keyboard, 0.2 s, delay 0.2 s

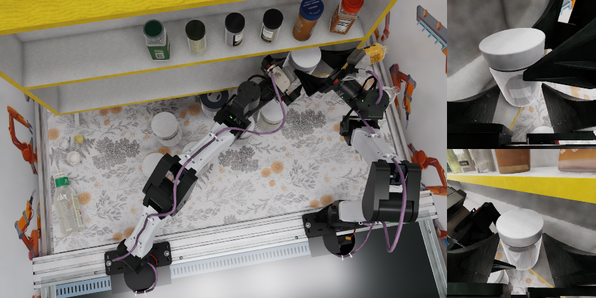R 230 871 436, -73 -21 65, 65 9 75, 82. L 200 926 435, 78 -5 62, 62 13 -77, 82. Camera 1130, 0 98 22, 100 0 0

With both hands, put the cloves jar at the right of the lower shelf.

R> f3 x16 L> f3 w1 x16
